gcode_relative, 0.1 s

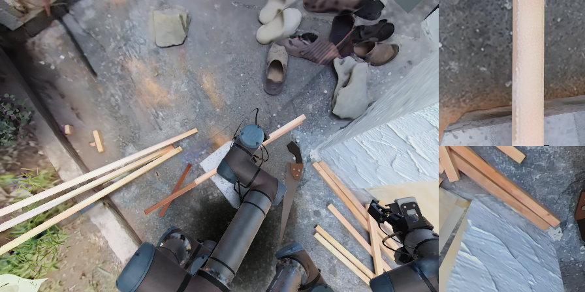R 371 -283 440, 49 -4 -87, 1 100 -4, 87. L 481 173 175, -1 0 -100, -72 -69 1, 23. Camera 276 230 1242, 19 5 -98, 23 -97 0

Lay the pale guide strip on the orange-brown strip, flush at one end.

T2 G91 G1 X-0.1 Y0.0 Z-5.8 A0.0 B0.0 C0.0 S0.0
